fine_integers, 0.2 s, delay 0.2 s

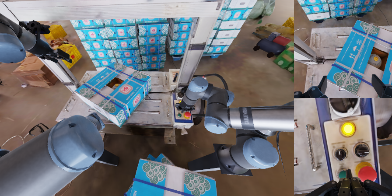R 272 -202 90, 9 0 -100, -13 -99 -2, 0. L 373 521 423, 48 -3 -88, -3 -100 2, 88. Camera -115 3 757, 59 7 -80, 7 -100 -4
27166,-20187,9025,-31226,2012,-1414,0,37315,52077,42315,30189,-444,7723,8751

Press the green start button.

25629,-18956,8257,-31222,2206,-1410,0,37316,52078,42315,30189,-445,7723,8755
